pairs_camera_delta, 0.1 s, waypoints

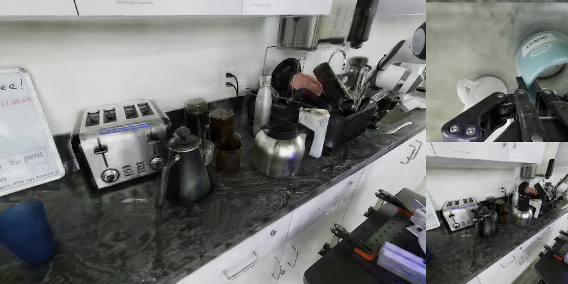R 844 -86 1093, -6 78 62, -86 28 -43, 10. Camera 583, -3 -87 -50

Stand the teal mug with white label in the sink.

position x=-2 y=+1 z=+0 rotation rx=+0.3 ry=+0.3 rz=+0.6 grip=-9
